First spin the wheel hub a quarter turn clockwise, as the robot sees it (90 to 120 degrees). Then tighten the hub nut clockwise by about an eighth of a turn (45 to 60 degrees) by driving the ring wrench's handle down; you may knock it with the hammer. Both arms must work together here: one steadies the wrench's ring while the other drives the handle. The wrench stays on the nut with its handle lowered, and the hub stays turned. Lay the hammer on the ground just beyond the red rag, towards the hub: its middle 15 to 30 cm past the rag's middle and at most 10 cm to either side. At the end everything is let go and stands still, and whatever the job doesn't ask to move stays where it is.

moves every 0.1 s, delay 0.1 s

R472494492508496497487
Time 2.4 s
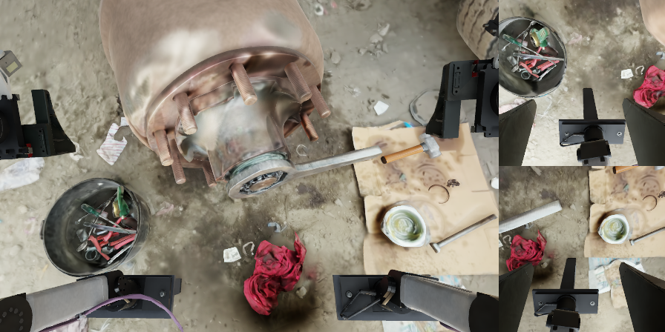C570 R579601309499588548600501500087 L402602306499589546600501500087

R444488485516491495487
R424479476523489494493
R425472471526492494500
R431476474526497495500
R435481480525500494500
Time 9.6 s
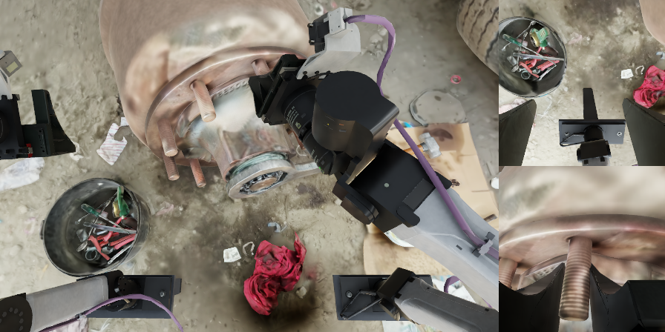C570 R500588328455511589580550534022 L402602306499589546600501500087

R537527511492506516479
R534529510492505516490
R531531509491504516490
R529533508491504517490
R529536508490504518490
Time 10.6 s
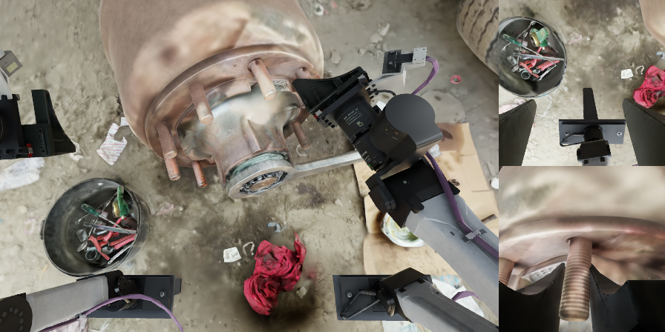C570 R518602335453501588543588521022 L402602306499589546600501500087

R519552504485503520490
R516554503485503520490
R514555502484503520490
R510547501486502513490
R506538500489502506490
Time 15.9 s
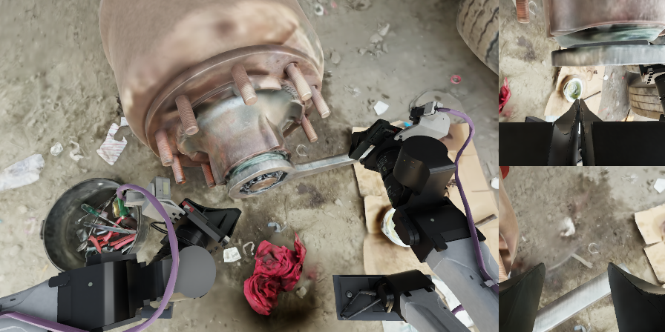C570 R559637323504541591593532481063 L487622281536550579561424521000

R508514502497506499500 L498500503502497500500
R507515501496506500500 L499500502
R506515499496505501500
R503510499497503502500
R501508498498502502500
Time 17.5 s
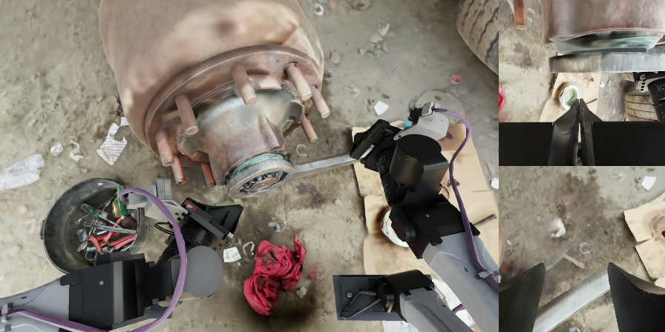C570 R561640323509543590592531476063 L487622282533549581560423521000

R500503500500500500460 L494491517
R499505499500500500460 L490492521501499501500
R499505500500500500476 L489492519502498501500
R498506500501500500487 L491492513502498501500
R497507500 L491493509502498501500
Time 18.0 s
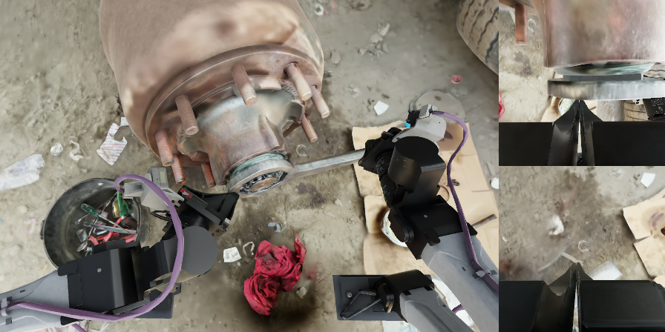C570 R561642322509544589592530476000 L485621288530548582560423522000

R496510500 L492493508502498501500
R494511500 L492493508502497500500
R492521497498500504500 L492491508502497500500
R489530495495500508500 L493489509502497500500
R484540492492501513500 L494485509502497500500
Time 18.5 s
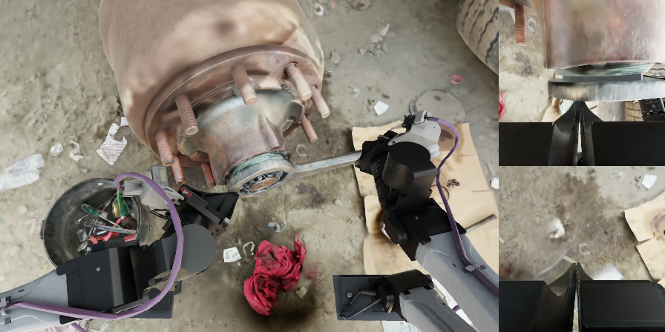C570 R560646323510542590591532475000 L484621288531548582560423522000

R479547490490501517500 L495482510502497500500
R474550488489501520500 L497478510503497500500
R471551486489501522500 L499476511503497500500
R466549484488501523500 L500476512503497500500
R463548483488501524500 L501476512503496500500
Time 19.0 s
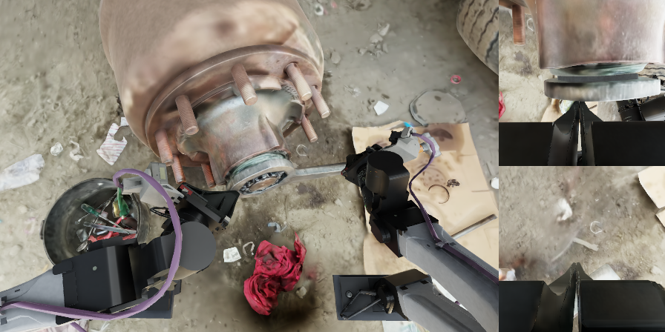C570 R553665320504553585580549465000 L485619288531549582561424522000

R459545481488500524500 L501477512503496499500
R457544480487500525500 L502477512503496499500
R454540479487500525500 L502477513503496499500
R452538478486499525500 L502477513503496499500
R452533477487499524500 L502478513503496499500
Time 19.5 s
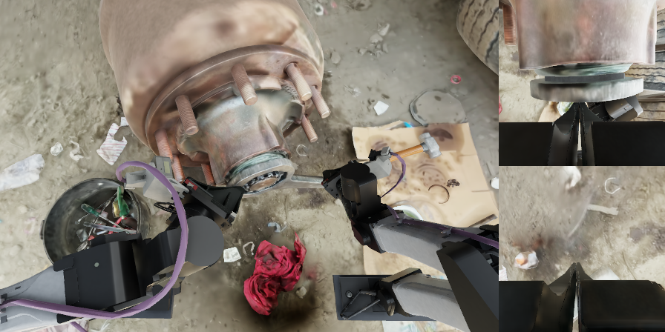C570 R540682316493562578564563455000 L488616289531549582561424522000

R452528477487499524500 L502478513503496499500
R456522479488498521500 L501480513503496499500
R459518480489497519500 L500480512503496499500
R463513483491496516500 L499481512503496499500
R466510485492494514500 L498482512503496499500
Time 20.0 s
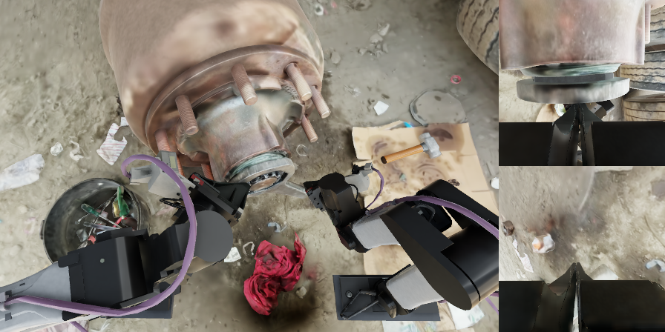C570 R529691311484567573547570446000 L491614290531549582562424522000

R472505488494493510500 L497483511503496499500
R477503490495493508500 L496484511503496499500
R479501492496492506500 L496484511503496499500
R479501492496492506500 L495484511503496499500
R479500492497491505500 L495484511503496499500
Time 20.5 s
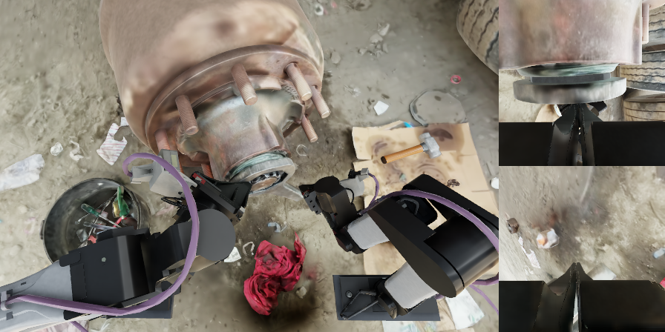C570 R527692310482568572542571444000 L491613290530549582562425522000

R479500492497491505500 L495485510503496498500
R481499494497492505500 L495486509503496498500
R485498496498494504500 L494487509503496498500
R488498498499495504500 L494489508503496498500
R492497499500497503500 L493492508503495499500
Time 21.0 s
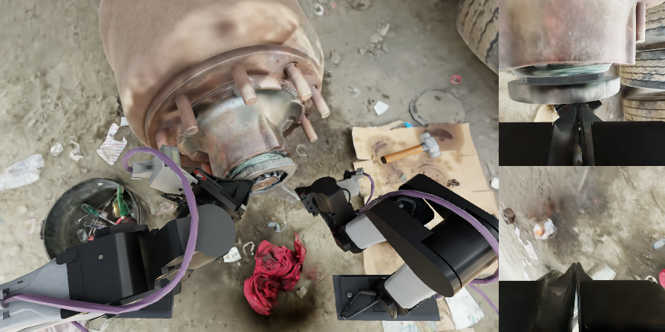C570 R523693308476569568544570444000 L492612291532550581562425522000

R495497501 L493493508503495499500
R497497501 L493493508503495499500
R498497502 L493494508503495499500
R498497502 L493494508503495499500
R499498502 L492494507503495500500
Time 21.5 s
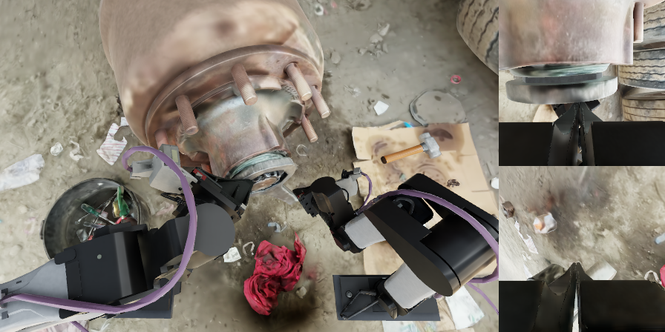C570 R522693307474570567544570444000 L492611291532549581562424522000

R499498502 L492494507503495500500
R500498502 L493494508503495499500
R501499502 L492494508503495500500
R501499502 L492494507503495500500
R501499502 L493495507503495500500
R501499502 L493494507503495500500
R501499502 L493494507503495500500
R501499502 L493494507503495500500
R501499502 L493494507503495499500
R520493507501501499540 L493494507503495499500
R540488511501501499540 L493495507503495500500
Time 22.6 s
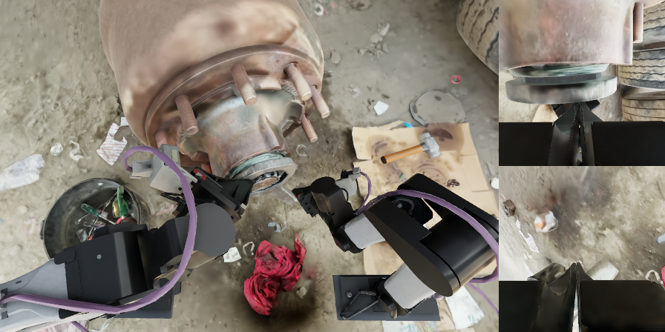C570 R522692308472569567543571445013 L492611291532549581562424522000

R561492518499503494540 L493495495501499498500
R576504519497505487531 L494495483498503497500
R579519522494507481524 L490492472495508496500
R578523532495508478509 L490491462491513495500
R580529537494510475500 L492492455488519494500
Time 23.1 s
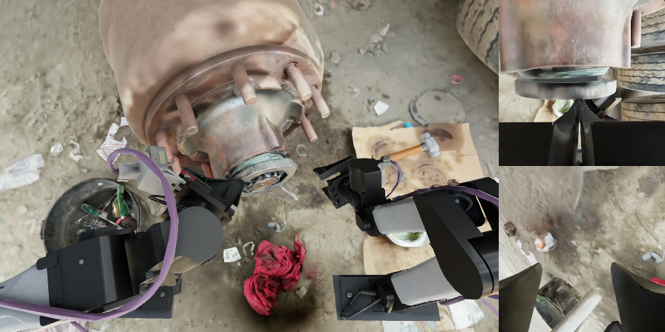C570 R544691317482573566541567438070 L487608290530548582561424523000

R585536532490511474500 L495495451484524493500
R588538530489513472500 L495496449482527494500
R592537530490515471500 L494495449482528494500
R594539527489516470500 L504500456485525495500
R596541523488517470500 L513506462488522497500
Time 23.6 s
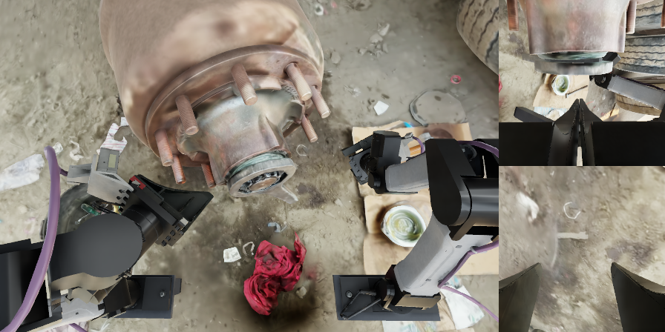C570 R573703337510580559547549426070 L475599281543553573557421523000

R596543520487517469500 L518512467490520499500
R596543517486518470500 L517514471491517500500
R596544514485519470500 L516515473491516501500
R597543513485519470500 L516515474491515501500
R597543510485519470500 L513513476492514501500
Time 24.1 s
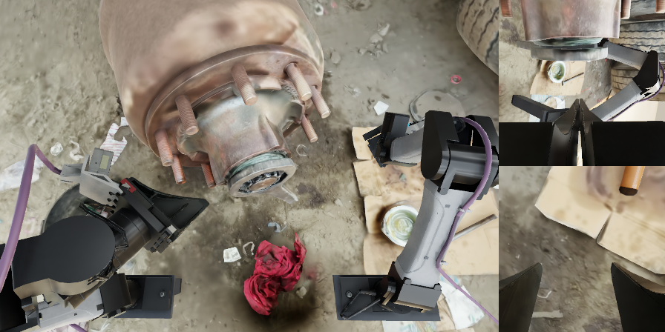C570 R599718352538579549545531416070 L476599279548553569557420522000

R596543508484520470500 L512511479493512500500
R584542498484519472500 L509510483494509500500
R572541490485518475500 L507509488495506501500
R551527479487514481500 L504509493497504501500
R536515474490511486500 L502507496
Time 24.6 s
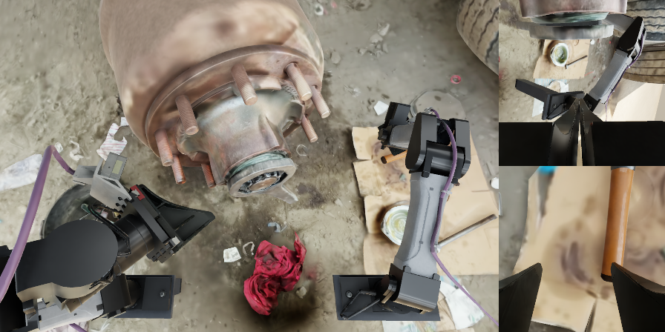C570 R624735364563570534536512408070 L478600274555557562559421520000

R528505473491509489500 L501504499
R526502476493508491500
R524504476493507492500
R523505475493507493500 L500498501
R520505478493507494500 L500498501
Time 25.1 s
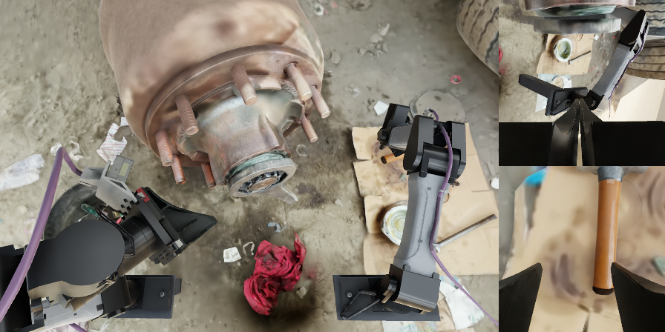C570 R629736362569567528533506406070 L479602273555558560560422520000

R513505482495505495500
R506503489497503496500
R502500496
R500500498
R499501498
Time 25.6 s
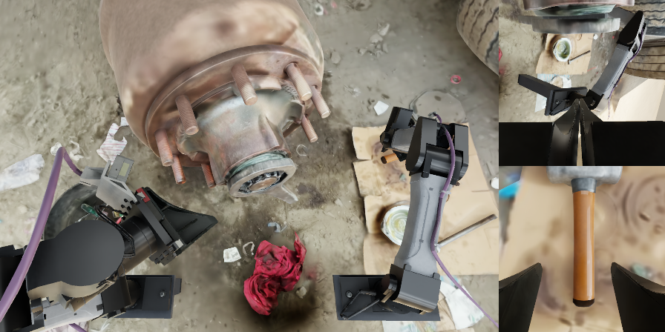C570 R633737357573564522529500404070 L479602273556558560560422520000

R498501499
R498501499
R498502498
R499502498
R499502498
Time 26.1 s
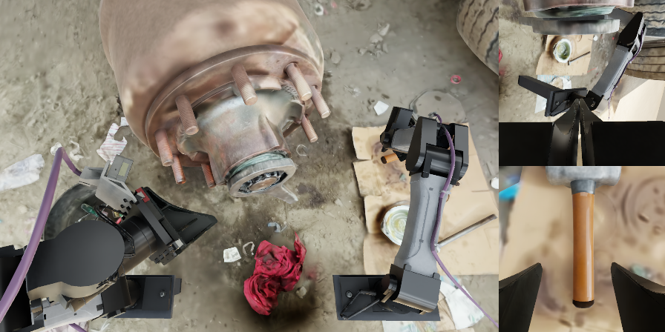C570 R633736358574564522529501404070 L479602273555558560560422520000

R498502498
R498502499
R499501499
hold
hold
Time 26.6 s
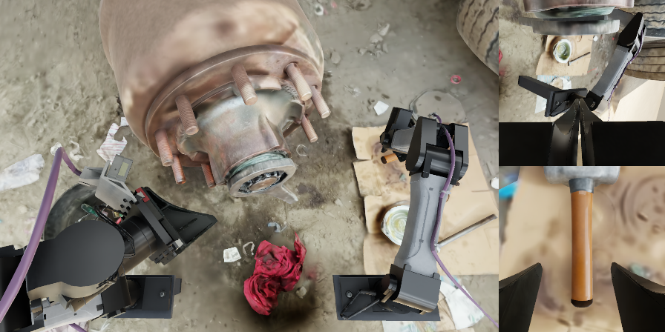C570 R633737357574564522529500404070 L479602273555558560560422520000

hold
hold
R502511500500500501490
R505522499500500501490
R506534501500500501494
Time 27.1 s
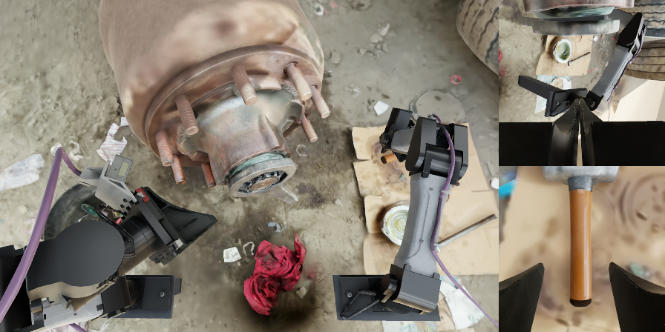C570 R632739356573564522529500404063 L479602273555558560560422520000

R509537505
R511529510
R511520513503499499500
R511511515503499499500
R511507515503499499500
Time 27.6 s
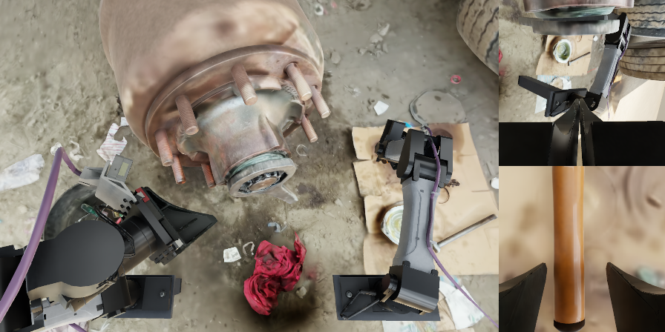C570 R634755354573565520528498404060 L479602273555558560560422520000

R509502513
R507500510
R505500507
R505499507
R504499506
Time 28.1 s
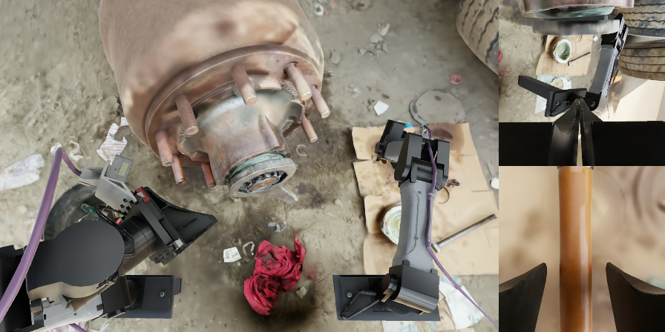C570 R636756356574564521528499404059 L479602273555558560560422520000

R504499506
R504500506
R503499504
R502499502
R501499501
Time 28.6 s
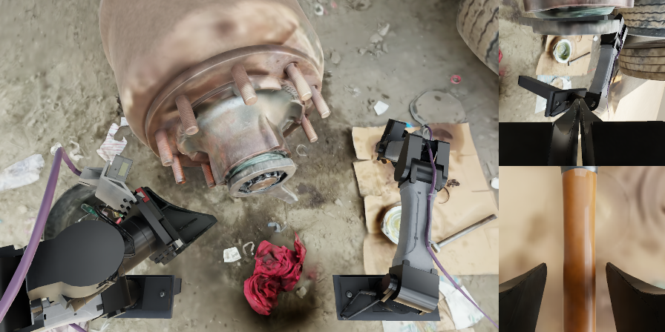C570 R636756357573564522529500404059 L479602273555558560560422520000

R501499502
R501499502
hold
hold
hold
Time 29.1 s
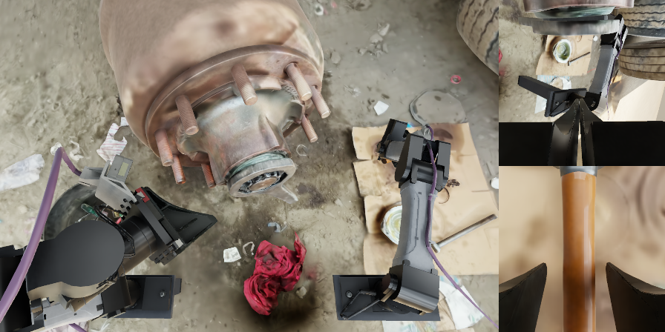C570 R637756357573565522528500404059 L479602273555558560560422520000

R499499501
hold
R499499500500500500460
R500499499500500500460
R500499498500500500460
R500499500501500501469
R498500500500499501469
